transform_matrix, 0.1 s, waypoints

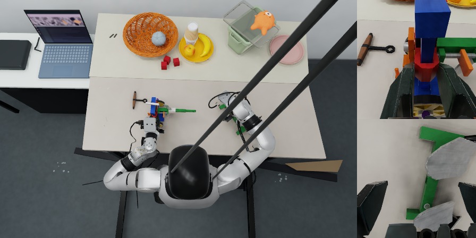R 312 -205 80, 20 -1 -98, 63 -77 14, 81. L 286 145 83, 94 -5 -35, -4 -100 5, 22. Camera -37 39 1046, 31 0 -95, 1 -100 1
right matrix: 0.753 0.626 0.203 0.312 0.640 -0.768 -0.010 -0.205 0.149 0.137 -0.979 0.080; gripper: 0.081
left matrix: 0.348 -0.036 0.937 0.286 0.035 -0.998 -0.051 0.145 0.937 0.051 -0.346 0.083; gripper: 0.022

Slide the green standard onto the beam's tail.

right matrix: 0.869 0.495 -0.012 0.315 0.495 -0.869 0.002 -0.242 -0.010 -0.008 -1.000 0.039; gripper: 0.082
left matrix: 0.348 -0.031 0.937 0.286 0.033 -0.998 -0.046 0.144 0.937 0.047 -0.346 0.083; gripper: 0.000
